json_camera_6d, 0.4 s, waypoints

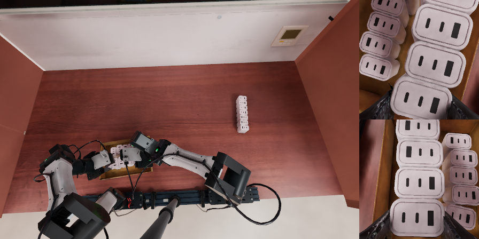R -197 180 794, -61 36 71, -16 -93 33, 43. L -324 201 790, 41 16 90, 39 86 -33, 44. Camera 915, 0 -36 -93
{"right": {"position": [-0.197, 0.180, 0.794], "rotation": [-0.778, -0.087, -0.622, -0.164, -0.928, 0.335], "gripper": 0.043}, "left": {"position": [-0.324, 0.201, 0.790], "rotation": [0.824, -0.488, -0.287, 0.394, 0.859, -0.328], "gripper": 0.044}}

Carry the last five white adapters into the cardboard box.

{"right": {"position": [-0.208, 0.193, 0.830], "rotation": [-0.746, -0.094, -0.660, -0.162, -0.935, 0.316], "gripper": 0.030}, "left": {"position": [-0.307, 0.225, 0.837], "rotation": [0.793, -0.505, -0.341, 0.388, 0.850, -0.356], "gripper": 0.030}}
